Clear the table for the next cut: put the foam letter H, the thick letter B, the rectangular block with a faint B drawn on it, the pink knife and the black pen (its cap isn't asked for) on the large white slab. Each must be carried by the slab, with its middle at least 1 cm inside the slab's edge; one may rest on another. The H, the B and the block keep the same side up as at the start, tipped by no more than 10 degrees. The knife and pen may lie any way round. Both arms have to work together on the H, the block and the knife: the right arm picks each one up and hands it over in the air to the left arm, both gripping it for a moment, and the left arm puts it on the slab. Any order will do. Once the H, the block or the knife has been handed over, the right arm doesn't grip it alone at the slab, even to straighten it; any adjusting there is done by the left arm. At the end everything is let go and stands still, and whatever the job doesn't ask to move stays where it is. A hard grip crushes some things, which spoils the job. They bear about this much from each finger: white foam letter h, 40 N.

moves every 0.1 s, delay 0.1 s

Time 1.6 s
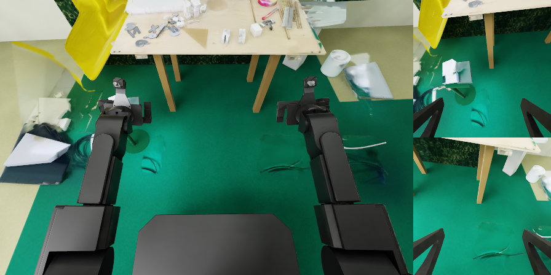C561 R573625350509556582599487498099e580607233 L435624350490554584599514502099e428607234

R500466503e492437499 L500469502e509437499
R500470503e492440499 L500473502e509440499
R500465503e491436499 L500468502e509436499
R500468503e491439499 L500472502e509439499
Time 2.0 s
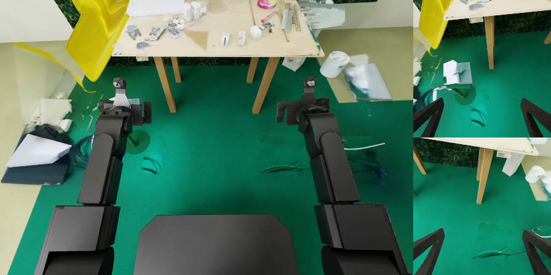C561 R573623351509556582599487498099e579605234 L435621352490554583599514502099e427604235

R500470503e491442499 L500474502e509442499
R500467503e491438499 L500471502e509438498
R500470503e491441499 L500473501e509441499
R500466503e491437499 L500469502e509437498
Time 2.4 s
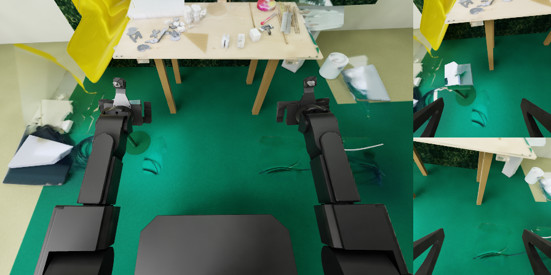C561 R573621350508556583599487500099e581603234 L435619349489554584599514504099e429602233

R500469503e491440499 L500473501e509440499
R500465503e491436499 L500469502e509436499
R500468503e491439499 L500472502e509439498
R500470504e491442499 L500474502e509442498
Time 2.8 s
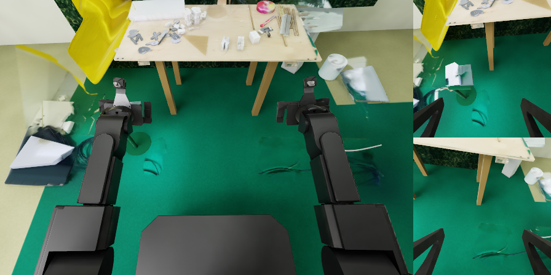C562 R571625348508556582599487499099e579607232 L434623348490554583599514503099e427606232

R500467503e491438499 L499471502e510439498
R500470503e491441499 L499473502e509441498
R500466503e491437499 L499469502e509438498
R501469503e491440499 L499472501e509441498
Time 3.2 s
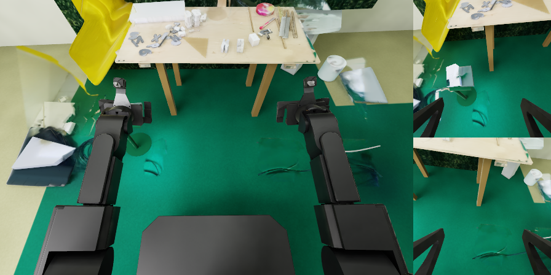C561 R574622350508556582599487499099e581604234 L436620351490554584599514503099e429604234

R500465503e491436499 L499468502e510437498
R500468503e491439499 L499472502e509439498
R500470504e491442499 L499474502e510443498
R500468503e491439499 L499472502e510440498
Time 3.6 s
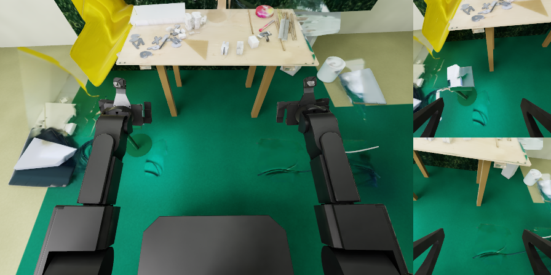C561 R573626350508556582599487499099e581608234 L436624350490554584599514503099e428607234

R500471503e491442499 L499474502e509443499
R500474503e492445499 L500477502e509446499
R500477502e491448499 L499479501e509449498
R500480502e492451499 L499482501e509452498
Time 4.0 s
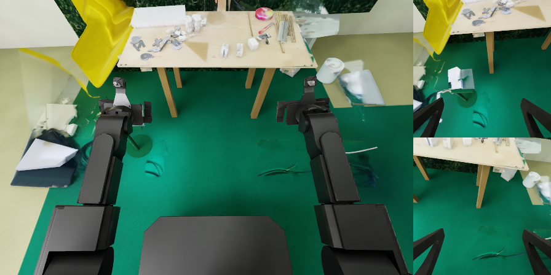C561 R570623352507555583599487500099e579606235 L433622351489553584599514504099e427605234

R501483501e492454499 L500484500e509454499
R501485500e493457499 L500485500e509457499
R501483501e494459499 L500484500e508460499
R500483501e494462499 L501483500e508463499
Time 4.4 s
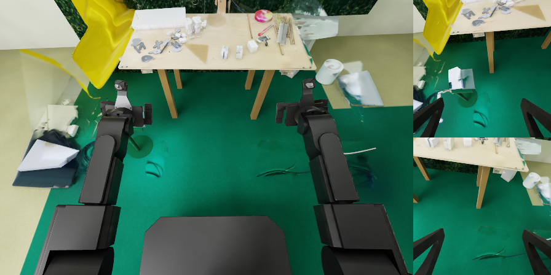C561 R571627350508555583599487499099e578607233 L433626350490553584599514503099e427606233

R500483500e494465499 L501483500e507466499
R499482500e494468499 L500483500e506468499
R500482500e496471499 L500484500e504471499
R501484500e497473499 L499483500e503473499
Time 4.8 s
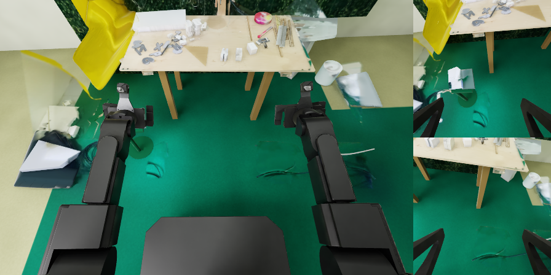C561 R572630352508555583599487499099e579607235 L435629352490553584599514503099e430607234

R501484500e498476499 L500483499e502476499
R500484499e499479499 L500483500e501479499
R499483500e499482500 L501484500e501482500
R499486500e499485500 L501487500e501485500
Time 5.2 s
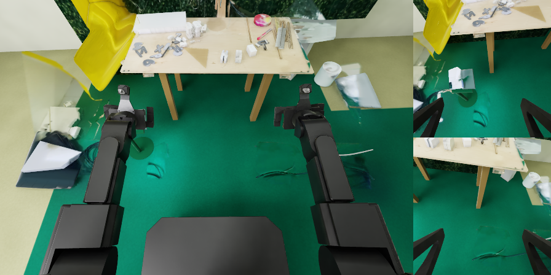C561 R574629351508555583599487499099e579605234 L436627352490554584599514502099e430604234

R499489500e499488500 L501490500e501488500
R499492500 L501493500
R500495500 L501496500
R500497500
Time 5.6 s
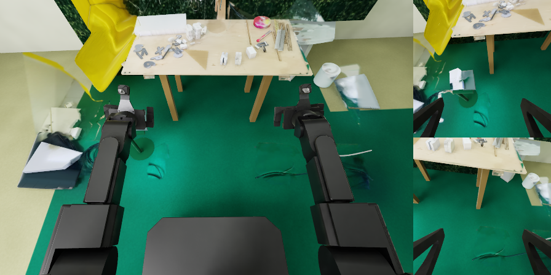C561 R575631354508555583599487500099e581606237 L437629353490553584599514503099e433606236

R500498500
R500498500
hold
R500498500
hold
R500498500
R500498500
R500498501
R500498501
hold
B505501500
B510501500
B515501500
B519501500
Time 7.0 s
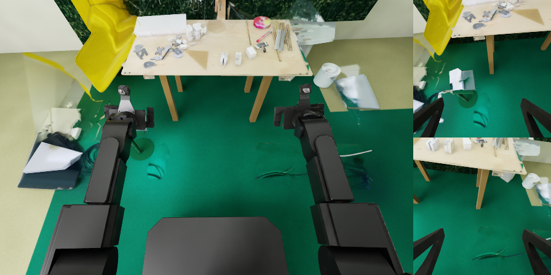C560 R571630356507555583599487501099e578605239 L433628353489554584599514504099e430605236

L500498501 B520502500
L500498501 B521502500
L500498501 B520502499
L500498501 B520502499
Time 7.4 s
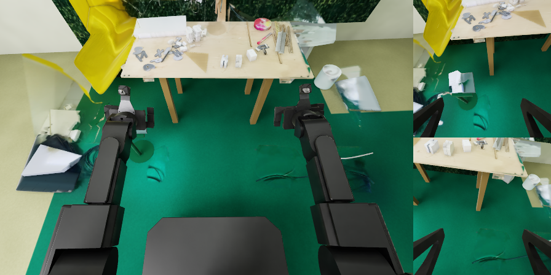C561 R574630351508555583599487500099e580605234 L436628350490554584599514503099e431605233

L500498501 B520502500
B520503500
B521503500
B521503500
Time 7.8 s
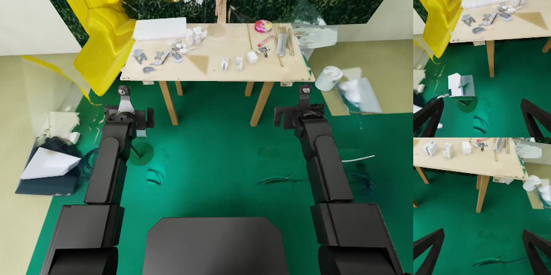C561 R573634352509555583599487498099e578609235 L435632353491554584599514502099e429609236

B521502500
B521502500
B520502499
B520502499
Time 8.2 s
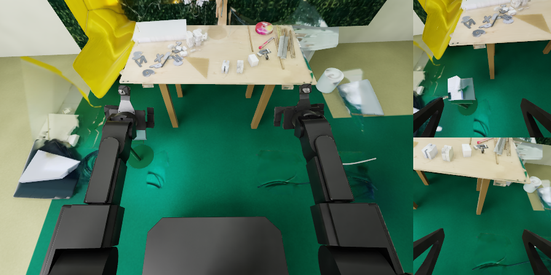C561 R573630353508555583599487499099e579605236 L435628352490554584599514503099e430605235

B520502500
B520502500
B520502499
B520503499
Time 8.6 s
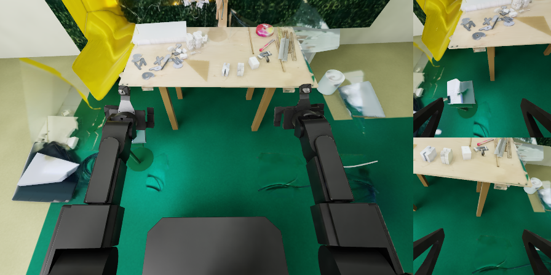C562 R572631350509555583599487498099e577607233 L435630351491554584599514502099e428606234

B520503499
B520503499
B520502500
B521502500
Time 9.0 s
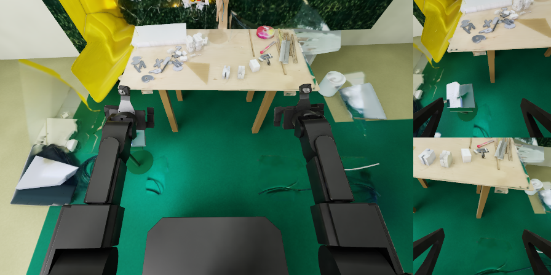C561 R572631353508555583599487500099e578606236 L434629352490554584599514503099e429606235

B521502499
B521502499
B521502499
B520502499
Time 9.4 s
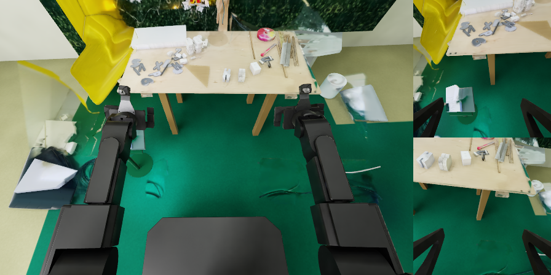C561 R573632352508555583599487499099e579608235 L435631352490554584599514503099e430607235

B520503500
B520503500
B520503499
B520502499
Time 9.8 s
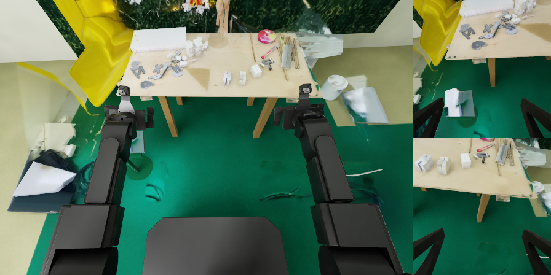C561 R574632351508555583599487499099e579607234 L436630351490554584599514503099e431607234

B520502500
B520502500
B520502499
B520502499
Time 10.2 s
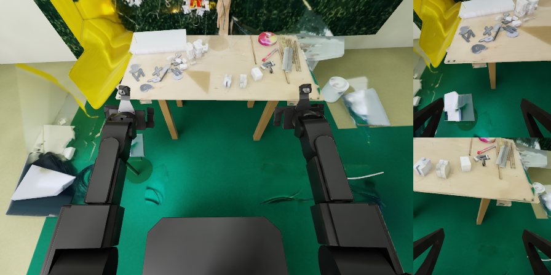C561 R576632350508555583599487499099e582608232 L439631349490554584599514503099e434608232

B521502500
B521503499
B521503499
B521503500
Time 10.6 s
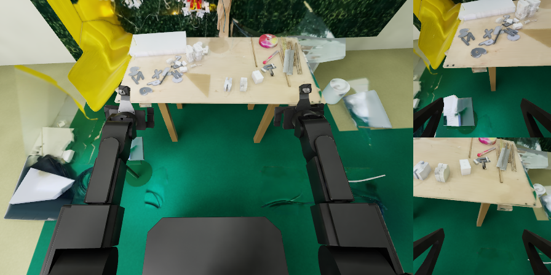C561 R572632354508555583599487499099e579608237 L435631354490554584599514503099e430607236

B520502500
B520502499
B520502499
B520502499
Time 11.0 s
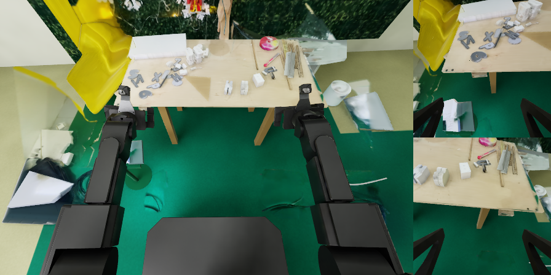C560 R573632354508555583599487499099e578607237 L435630354490554584599514502099e430607237

B520502500
B520503500
B520503499
B520503499
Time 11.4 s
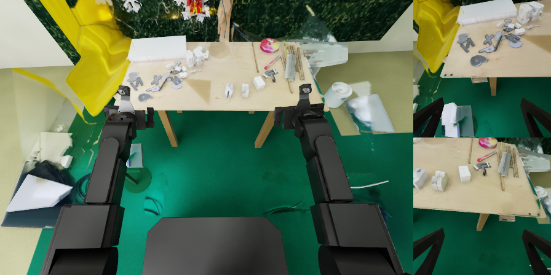C561 R572632352508555583599487499099e578608234 L434631351490554584599514503099e430607234

B520502499
B521502500
B521502500
B521502499
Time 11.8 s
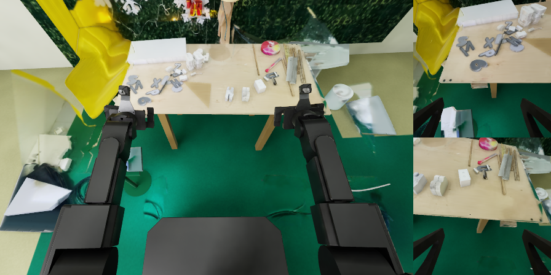C561 R570631349507555583599487500099e576606232 L432629348490554584599514503099e428606231

B521502499
B520502500
B520503500
B520503499
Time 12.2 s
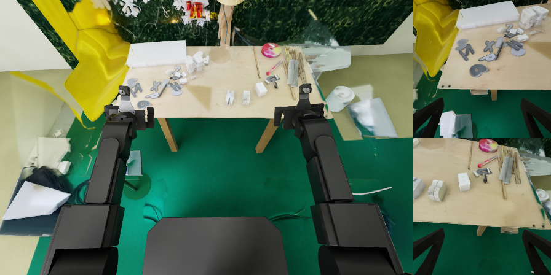C561 R575633351508555583599487499099e581609233 L437632350490554584599514503099e433608233

B520503499
B520502499
B520502500
B520502500
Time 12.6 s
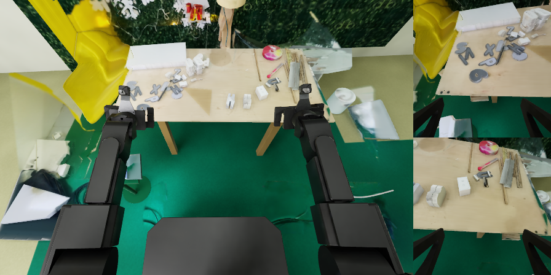C562 R573632353508555583599487499099e578607236 L435630353490554584599514503099e430607236

B520502499
B520502499
B520502499
B521503499
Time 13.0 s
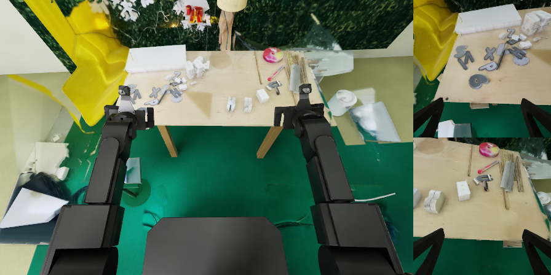C562 R574631350507555583599487500099e580607233 L436630349489554584599514503099e431606232

B521503500
B521503500
B521502499
B520502500
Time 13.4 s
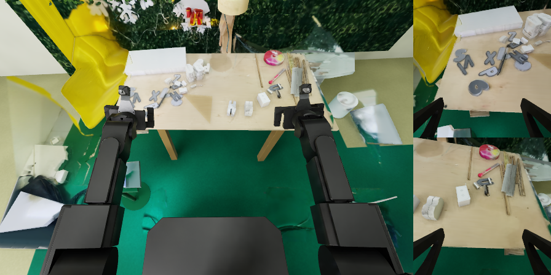C561 R568633354507555583599487500099e575609236 L431632353490554584599514503099e426608235

B520502500
B520502499
B520502499
B520502499
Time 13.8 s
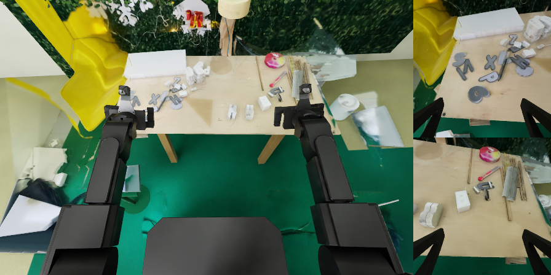C561 R576631348508555583599487500099e582607231 L438630347490554584599514503099e434607230

B520503499
B520503500
B520503500
B520502500
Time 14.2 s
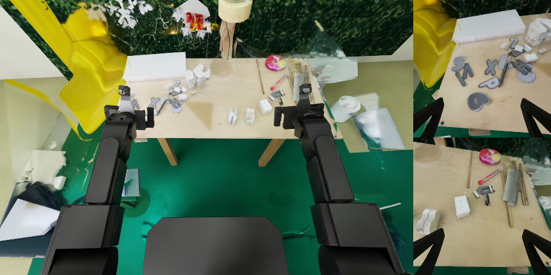C561 R573632353508555583599487499099e579607235 L435630353490554584599514503099e430607235

B521502499
B521502499
B521502500
B521502500
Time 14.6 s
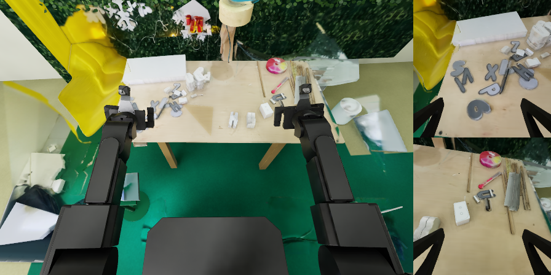C561 R575632350508555583599487499099e580608233 L437631351490554584599514502099e431607234

B520502499
B520503499
B520503499
B520503500
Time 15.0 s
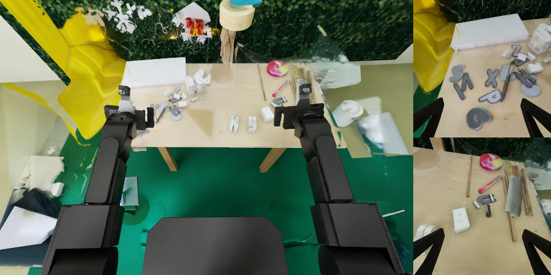C561 R574632351509555583599487498099e579608234 L437631352491554584599514502099e430608235

B520502500
B520502499
B520502499
B520502499
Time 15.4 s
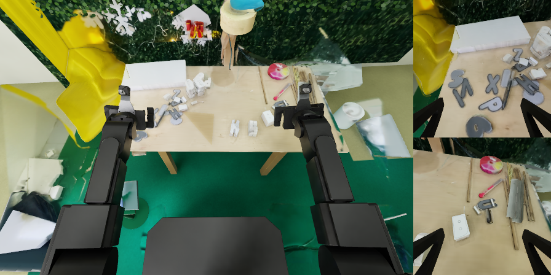C561 R571630348509555583599487498099e575606231 L433629349491554584599514502099e427605232

B520502499
B521502500
B521503500
B521503499
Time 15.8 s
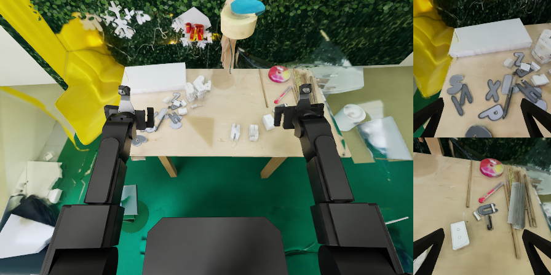C561 R573632352508555583599487500099e579608235 L436631352490554584599514503099e431607234

B521503499
B520502500
B520502500
B520502499
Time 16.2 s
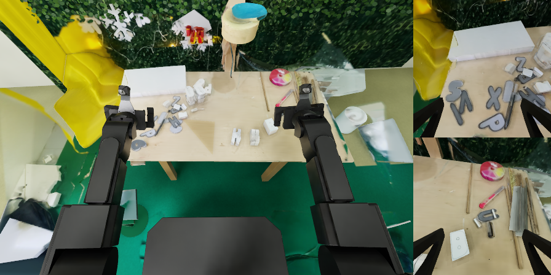C561 R573637354507555583599487500099e579613237 L435636353490554584599514503099e431612236

B520502499
B520502500
B520503500
B520503499
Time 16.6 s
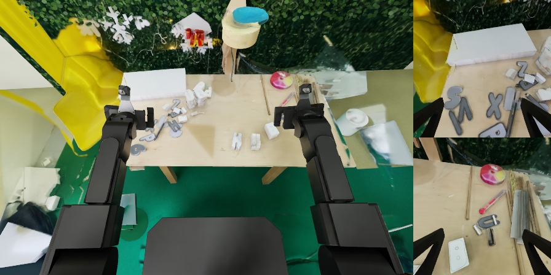C561 R572634352508555583599487499099e578609235 L434632352490554584599514503099e429609235

B520503499
B520502499
B520502499
B520502499
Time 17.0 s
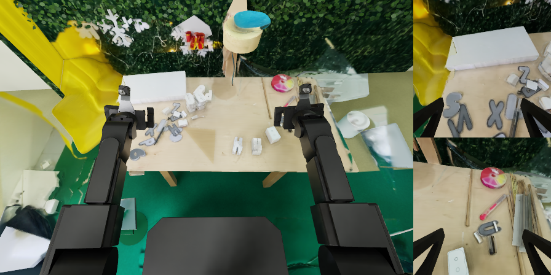C561 R571629357507555583599487500099e578605240 L433628355489554584599514504099e429605238

B521502500
B521502500
B521502500
B521503499
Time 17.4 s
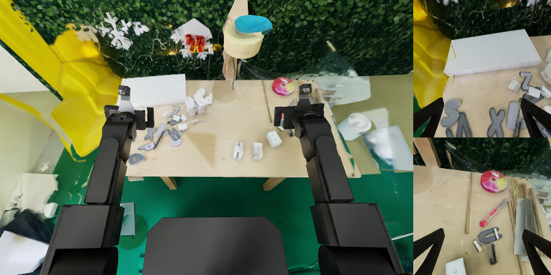C561 R569631354508555583599487499099e575607236 L431630353490554584599514503099e426606236

B520503499
B520503500
B520502500
B520502499
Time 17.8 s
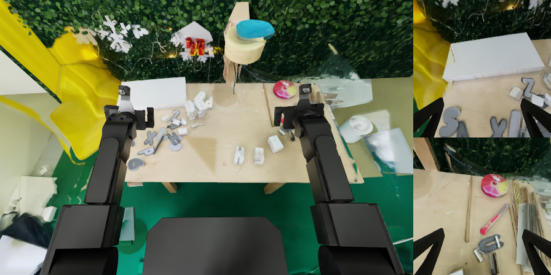C561 R571632355508555583599487500099e577608238 L433631355490554584599514503099e428607237

B520502499
B520502500
B520502500
B520502499
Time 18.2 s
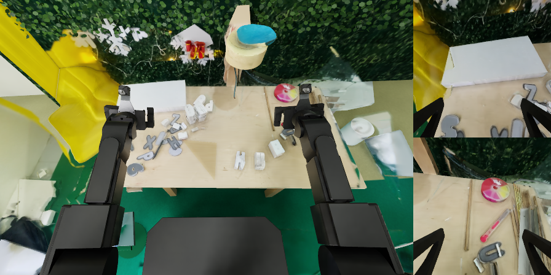C562 R574633351508555583599487499099e579608233 L436631351490554584599514502099e431608233

B520503499
B521503499
B521503500
B521502500
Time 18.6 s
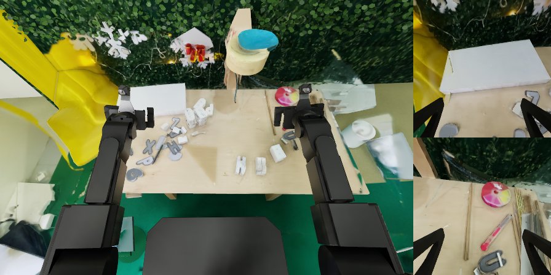C562 R570631351508555583599487500099e576607234 L432630351490554584599514503099e428607233

B521502499
B520502499
B520502500
B520502499
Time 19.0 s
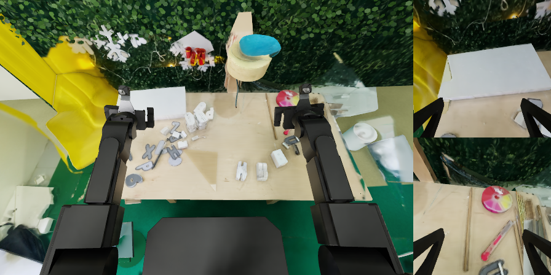C561 R568630354507555583599487500099e575606237 L430629353489554584599514504099e426606236

B520502499
B520503499
B520503500
B520503500
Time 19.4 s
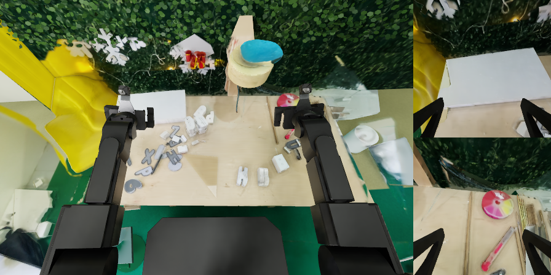C561 R577630353508555583599487500099e583606236 L439629353490554584599514503099e434605235

B520502499
B520502499
B520502500
B520502500
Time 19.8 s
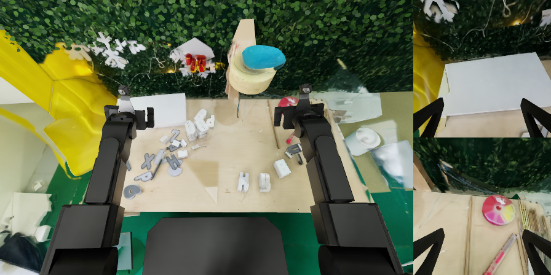C562 R575631352508555583599487500099e581606235 L438629351490554584599514503099e433606234

B521502499
B516502499
B511502500
B506502500
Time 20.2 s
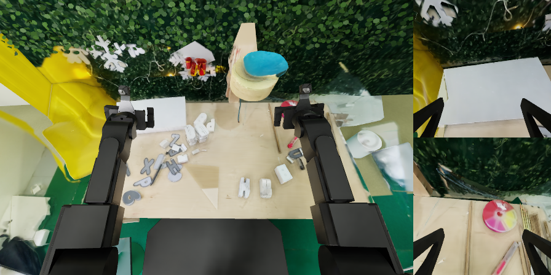C561 R573631351509555583599487498099e578607233 L435630352491554584599514502099e429606234

hold
hold
hold
R500500501499501501500e501499502
R501503504497503503500e505497508
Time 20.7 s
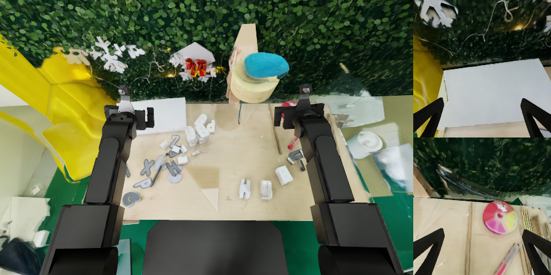C562 R573633350508555583599487499099e579608233 L435631350490554584599514503099e430608232

R502508509494505506500e511494517
R503516512489507508500e515490526
R511522511485509508500e521486532
R515526508482512509500e524482535
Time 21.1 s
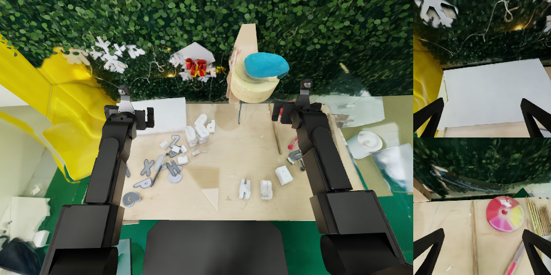C562 R574637354509567574599501487099e583605242 L435631350490554584599514503099e430608232

R518529502478514509500e525479537
R522530496476515509500e525476537
R527527490475517508500e525473535
R532523484475518506500e524472532
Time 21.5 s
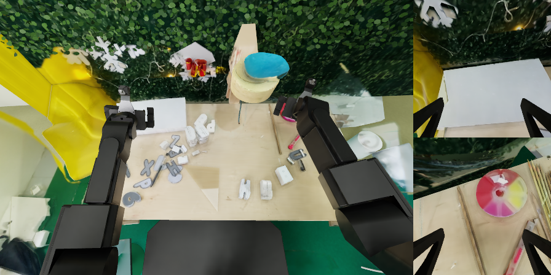C562 R580648353509589545592510462099e592597257 L435631350490554584599514503099e430608232

R532518481476518506500e522472528
R531512479478518505500e519474524
R529507480482516503500e516477518
R523504484487512502500e513482512
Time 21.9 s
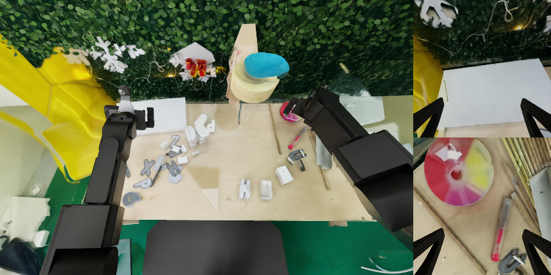C562 R589652346507599515578504438099e599588267 L435631350490554584599514503099e430608232

R517503488492508501500e508489507
R510502493496503500500e504495502
R505502495
R504501496
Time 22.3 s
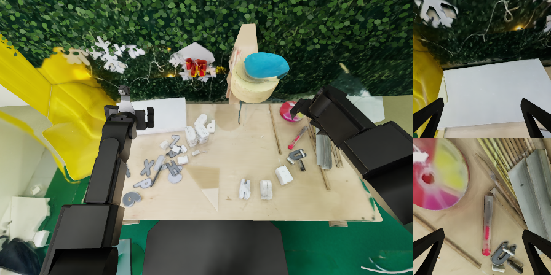C562 R593652344506599509574501433099e601585269 L435631350490554584599514503099e430608232

R504501497
R504502497
R504501497
R504501497
R503500498
R502500499
